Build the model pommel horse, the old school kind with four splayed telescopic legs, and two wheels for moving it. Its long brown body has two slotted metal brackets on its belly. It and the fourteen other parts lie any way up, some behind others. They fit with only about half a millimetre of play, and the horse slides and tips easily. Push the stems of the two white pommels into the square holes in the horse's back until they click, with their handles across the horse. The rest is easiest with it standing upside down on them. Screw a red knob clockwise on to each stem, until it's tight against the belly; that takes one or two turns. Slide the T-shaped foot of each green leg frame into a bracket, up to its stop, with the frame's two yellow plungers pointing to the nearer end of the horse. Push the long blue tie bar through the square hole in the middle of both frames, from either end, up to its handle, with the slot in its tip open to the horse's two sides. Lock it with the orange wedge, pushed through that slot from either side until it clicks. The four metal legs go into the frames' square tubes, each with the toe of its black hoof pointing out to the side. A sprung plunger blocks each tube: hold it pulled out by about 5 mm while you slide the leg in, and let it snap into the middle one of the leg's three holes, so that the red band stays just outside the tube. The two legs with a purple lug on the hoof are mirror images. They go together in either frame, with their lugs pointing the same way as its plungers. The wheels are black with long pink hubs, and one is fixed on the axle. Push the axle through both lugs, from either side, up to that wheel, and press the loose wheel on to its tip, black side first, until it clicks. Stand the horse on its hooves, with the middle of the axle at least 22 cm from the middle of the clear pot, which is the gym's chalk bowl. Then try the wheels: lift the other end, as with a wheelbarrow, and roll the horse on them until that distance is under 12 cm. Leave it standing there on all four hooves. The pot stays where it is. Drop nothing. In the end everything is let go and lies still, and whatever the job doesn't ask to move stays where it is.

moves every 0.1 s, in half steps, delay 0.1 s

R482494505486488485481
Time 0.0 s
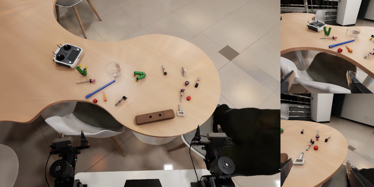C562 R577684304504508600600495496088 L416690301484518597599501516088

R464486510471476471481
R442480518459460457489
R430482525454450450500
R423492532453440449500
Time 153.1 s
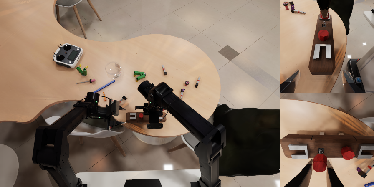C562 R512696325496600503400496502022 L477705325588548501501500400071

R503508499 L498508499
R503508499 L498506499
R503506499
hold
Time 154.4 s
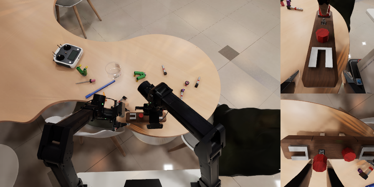C562 R512697325497600502400497502022 L484710325587549500501499400071

L504502501
hold
hold
hold
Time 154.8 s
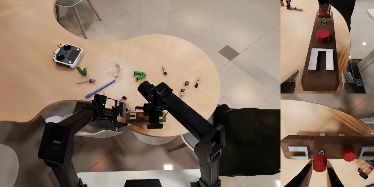C562 R512697325497600502400497502022 L485711325587549501501499400071

L502498501500500500470
L502500501500500500470
L500500500500500500482
L500498500500500500490
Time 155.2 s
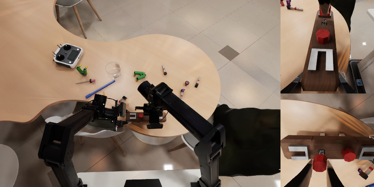C562 R512697325497600502400497502022 L485711325587549501501499400052

L502498501500500500490
L500500500500500500489
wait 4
R499504502
R499506502
R499510502
R499512502
R500512500
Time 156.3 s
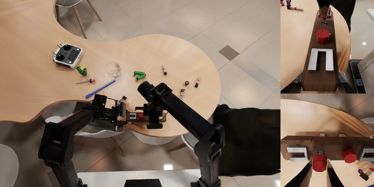C562 R512698325497600502400497502022 L485711325587549501502499400052

R502512501
R501510503
R499508502
R497508501
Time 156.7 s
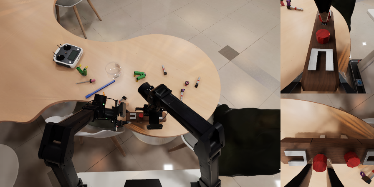C562 R513700325497600502400497503022 L485711325587549501502499400052

R499510502
R499508502
R499508502
R499508502
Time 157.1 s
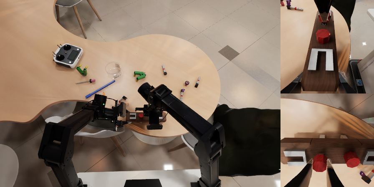C562 R513700325497600502400497503022 L485711325587549501502499400052

R499508502
R499508502
R499508502
R499508502
R499508502
R499508502
R499508502
R499508502
R499508502
R499508502
R499506502497544498490
R499502502495590497490
R500500500495618497490
R501500498497624498490
R501500498497626501490
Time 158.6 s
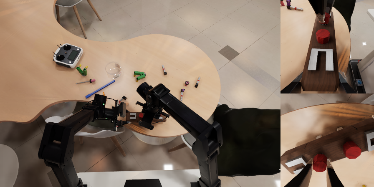C562 R512701325499600501420499560022 L485711325587549501502499400052

R501500498499626502490
R501500498499628502490
R501500498497628501490
R501500498497628501490
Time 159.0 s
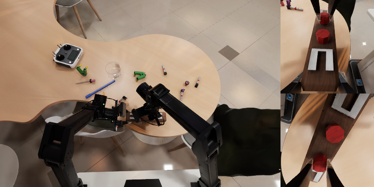C562 R512701325499600501485499599022 L485711325587549501502499400052

R501500498497626501490
R500500500499626502490
R500500500499628502490
R500500500497628501490
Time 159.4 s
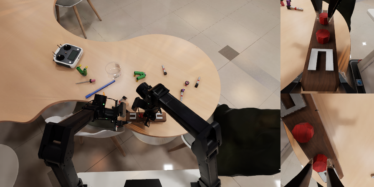C562 R512701325499600501559500581022 L485711325587549501502499400052

R500500500497628501490
R500500500499626502490
R502500501499628502490
R502500501499628502490
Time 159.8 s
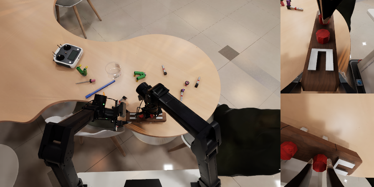C562 R512702325499600500597501526022 L485711325587549501502499400052

R500500500499628502490
R500500500499626502490
R500500500499626502490
R502500501499628502490
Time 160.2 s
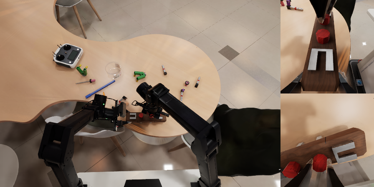C562 R511702325499600500582501443022 L485711325587549501502499400052

R502502501499628502490
R502500501499628502490
R500500500499628502490
R500500500499628502490
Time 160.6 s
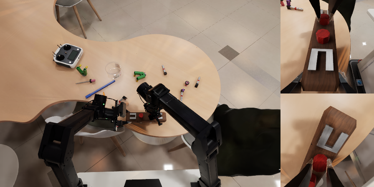C562 R511702325499600500518501402022 L485711325587549501502499400052

R502500501499628502490
R502500501499628502490
R502500501499628502490
R502500501499582502490
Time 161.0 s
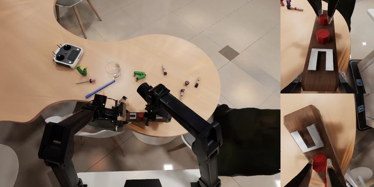C562 R512702325499600500443500418022 L485711325587549501502499400052

R502500501500538500490
R502500501500510500490
hold
R500500500500500500521
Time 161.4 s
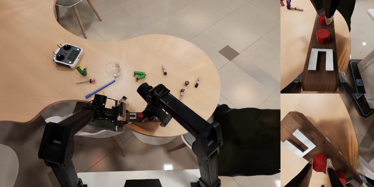C562 R512702325499600500431499428022 L485711325587549501502499400052

R500502500499500502521
R500500500499500502515
hold
hold
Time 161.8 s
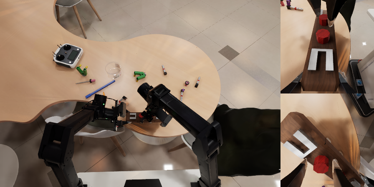C562 R512703326499600500431499428042 L485711325587549501502499400052

hold
hold
R498504499501456498500
R499510497504412498500
R501510498504382498500
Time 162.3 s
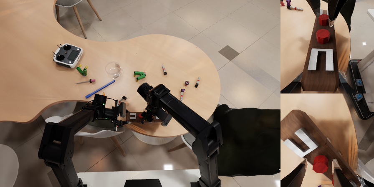C562 R512704325498600500449499414042 L485711325587549501502499400052

R502504501504374498500
R502498504503374499500
R502498504504374498500
R503500502502374497500
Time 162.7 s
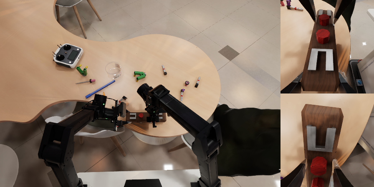C562 R511704325498600500523501403042 L485711325587549501502499400052

R502502501502372497500
R502502501502372497500
R502502501504372498500
R502500501504372498500
